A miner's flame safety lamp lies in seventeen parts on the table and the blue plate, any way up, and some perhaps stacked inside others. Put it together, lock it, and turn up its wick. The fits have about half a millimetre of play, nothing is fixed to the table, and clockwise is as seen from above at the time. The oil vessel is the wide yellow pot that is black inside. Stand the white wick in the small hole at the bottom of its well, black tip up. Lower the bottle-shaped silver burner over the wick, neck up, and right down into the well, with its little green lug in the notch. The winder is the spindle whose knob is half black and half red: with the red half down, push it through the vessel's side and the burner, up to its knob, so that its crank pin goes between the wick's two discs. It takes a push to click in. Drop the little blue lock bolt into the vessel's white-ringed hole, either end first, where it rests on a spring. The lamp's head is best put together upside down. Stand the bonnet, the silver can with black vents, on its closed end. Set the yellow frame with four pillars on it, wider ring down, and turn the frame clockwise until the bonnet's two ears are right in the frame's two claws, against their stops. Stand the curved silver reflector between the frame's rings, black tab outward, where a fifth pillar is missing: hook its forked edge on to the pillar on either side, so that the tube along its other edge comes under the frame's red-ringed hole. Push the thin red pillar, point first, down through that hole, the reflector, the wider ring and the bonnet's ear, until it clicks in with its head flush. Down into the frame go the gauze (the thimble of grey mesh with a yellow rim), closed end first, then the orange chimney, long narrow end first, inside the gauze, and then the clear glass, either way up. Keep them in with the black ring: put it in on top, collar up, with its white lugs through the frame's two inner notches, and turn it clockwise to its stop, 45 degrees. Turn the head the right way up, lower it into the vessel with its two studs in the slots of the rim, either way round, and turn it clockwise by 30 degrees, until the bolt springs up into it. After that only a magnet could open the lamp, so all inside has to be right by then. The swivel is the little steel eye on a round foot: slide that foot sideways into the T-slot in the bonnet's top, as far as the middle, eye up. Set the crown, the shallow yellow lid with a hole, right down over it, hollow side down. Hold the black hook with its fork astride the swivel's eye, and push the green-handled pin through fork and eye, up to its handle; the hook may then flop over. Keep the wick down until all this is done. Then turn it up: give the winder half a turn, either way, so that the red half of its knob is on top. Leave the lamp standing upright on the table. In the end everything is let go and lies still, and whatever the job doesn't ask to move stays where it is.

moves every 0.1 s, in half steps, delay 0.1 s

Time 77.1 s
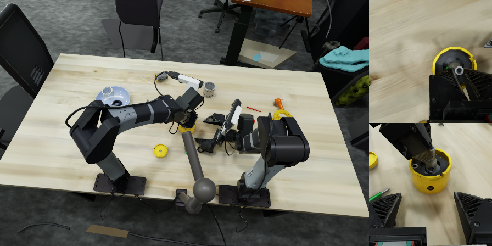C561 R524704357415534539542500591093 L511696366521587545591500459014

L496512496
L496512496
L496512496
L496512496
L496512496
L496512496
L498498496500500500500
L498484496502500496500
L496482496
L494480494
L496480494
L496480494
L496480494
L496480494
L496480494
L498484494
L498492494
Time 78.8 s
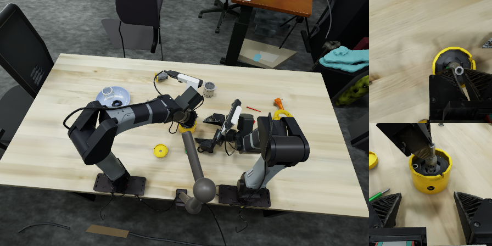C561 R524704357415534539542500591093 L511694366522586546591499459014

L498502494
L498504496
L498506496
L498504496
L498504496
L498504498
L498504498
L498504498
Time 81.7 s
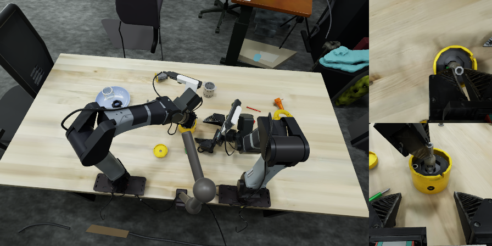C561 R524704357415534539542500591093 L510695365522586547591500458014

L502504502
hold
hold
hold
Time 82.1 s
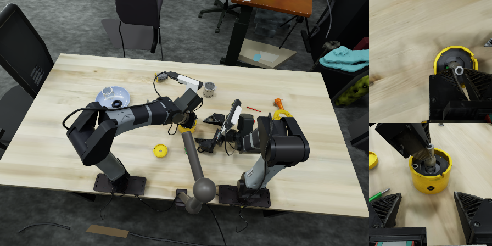C561 R524704357415534539542500591093 L510695366521586547590501457014

hold
hold
L502498502
L502498502
L502498502
L502496502
L502496502
L502496502
L502496502
L502496502
L502496502
L502496502
L502496502
L502496502
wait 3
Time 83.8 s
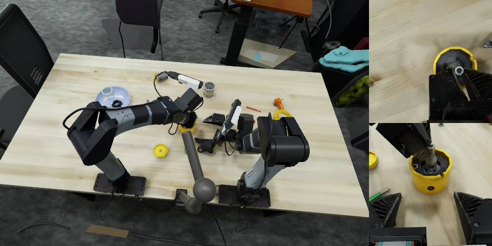C561 R524704357415534539542500591093 L510695366521586547590501457014

hold
L502502498
L504502498
L504502498
L504502498
L502500496
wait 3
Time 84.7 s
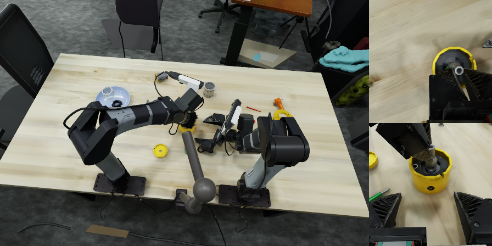C561 R524704357415534539542500591093 L511695366521586547590501457014

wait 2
L500500500500502500500
hold
L500504500
L500510498
L498514498498502502500
L496518496496502504500
L496520496496502504500
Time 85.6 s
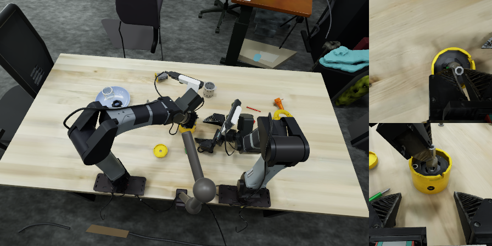C561 R524704357415534539542500591093 L511695366522585547590501457014

L496516496
L496512496
L496512496
L496512496
L496512496
L496512496
L496512496
L496512496
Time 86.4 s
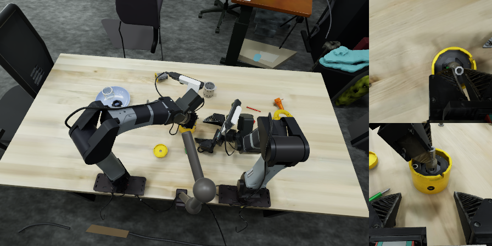C561 R524704357415534539542500591093 L511696366521586547590501457014

L496512496
L496512496
L496510494
L496510494
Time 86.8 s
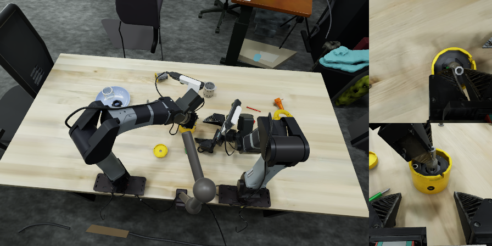C561 R524704357415534539542500591093 L511696366521586547590501456014

L498496494500500498500
L498482496502500496500
L496482494
L496482494
L496482494
L496482494
L496482496
L496482496
L498482498
L498484500
L500490502
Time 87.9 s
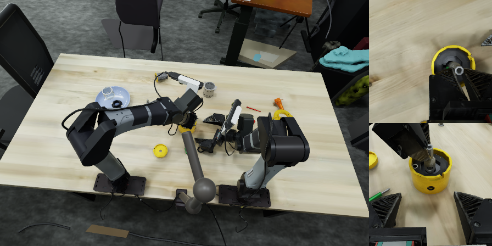C561 R524704357415534539542500591093 L511695365523585547590500456014

L500496502
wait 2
L498504504500498502500
L496508506498496502500
L495514508498496504500
L497512508
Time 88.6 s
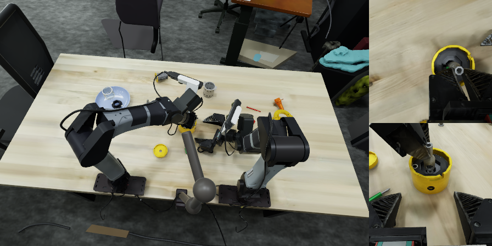C561 R524704357415534539542500591093 L511694365523585547590500456014

L499512508
L499510510
L499510510
L501510510
L501510510
L501508510
L501508510
L501508510
L501504510
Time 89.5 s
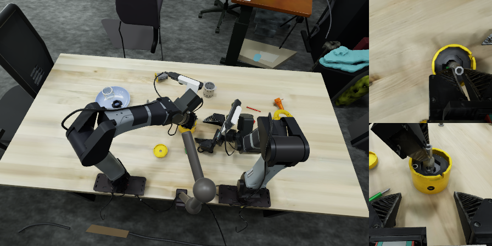C561 R524704357415534539542500591093 L510695365522586546590501456014

L503496510
L503496508
L500496506
L500494504
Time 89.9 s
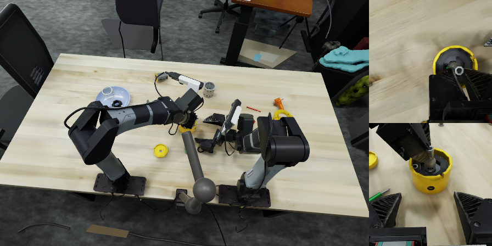C561 R524704357415534539542500591093 L510696365521586546590502457014

L502496502
L502496502
hold
hold
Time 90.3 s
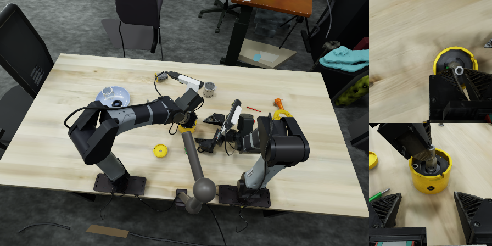C561 R524704357415534539542500591093 L510696366521586547590502457014

hold
L500498500500496496500
L500498500497490492500
L500500500498492494500
L500500500500494494500
L502502498
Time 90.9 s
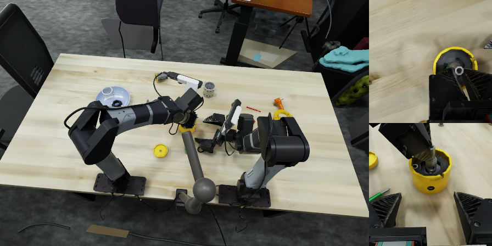C561 R524704357415534539542500591093 L510696366521586547592500460014

L500504498500498498500
L500508498498500500500
L498512496
L498514496
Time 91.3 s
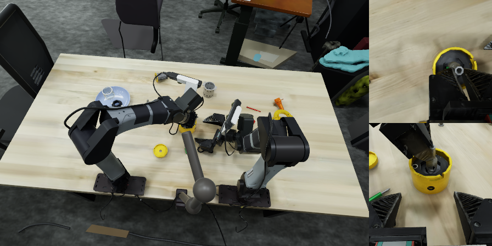C561 R524704357415534539542500591093 L510696366521586547592499461014

L498514496498500502500
L498514496
L498514496
L498512496
L498512496
L498512496
L498512496
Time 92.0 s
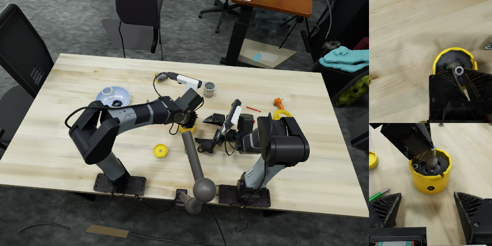C561 R524704357415534539542500591093 L511696366521586547592499461014

L498512494
L498512494
L496512494
L494512496
L494510494
